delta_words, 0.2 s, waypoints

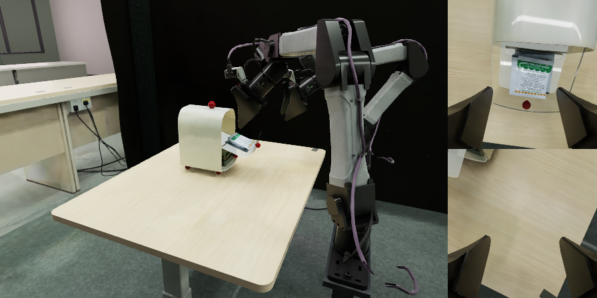R 226 252 1074, -81 59 0, 1 0 100, 87. L 62 228 891, -64 74 20, 29 0 96, 82. Camera 419, 0 34 94, 100 0 0

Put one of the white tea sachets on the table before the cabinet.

L right 5 down 15 away 10 tipnear 1 cw 3 tipright 1 close 10
